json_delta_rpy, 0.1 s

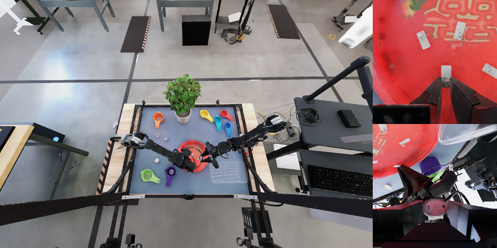R -140 -83 144, -32 87 -37, -90 -15 41, 32. L -122 28 44, 27 -21 -94, -62 -79 -1, 8. Camera -301 19 1035, 43 0 -90, 0 -100 0

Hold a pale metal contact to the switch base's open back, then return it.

{"right": {"grip": 0.00}, "left": {"position": {"x": 0.0, "y": -2.7, "z": 9.1}, "rotation": {"roll": -1.9, "pitch": 0.2, "yaw": -3.4}, "grip": 0.00}}
